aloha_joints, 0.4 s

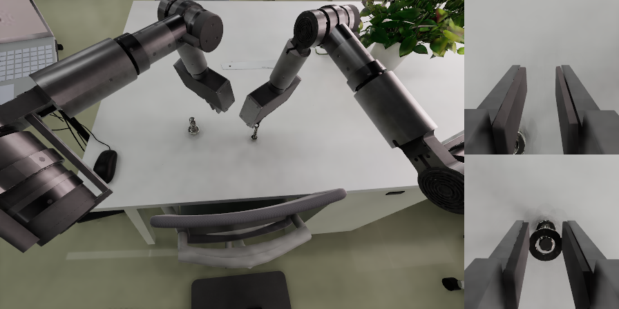R joints 160 -107 -104 -32 12 91 -16, 609 -35 82, 16 14 -98, 62 -78 -1, 18. L joints -145 -101 145 -47 -39 74 1, 668 79 86, 19 -24 -95, -73 -68 2, 15. Camera 207 97 560, 52 -9 -85, -10 -99 5
[-2.535, -1.769, 2.533, -0.814, -0.687, 1.292, 0.011, 0.19, 2.791, -1.866, -1.821, -0.567, 0.207, 1.589, -0.274, 0.22]

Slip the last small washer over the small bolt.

[-2.535, -1.769, 2.533, -0.814, -0.687, 1.292, 0.011, 0.19, 2.779, -1.862, -1.824, -0.581, 0.208, 1.590, -0.284, 0.17]
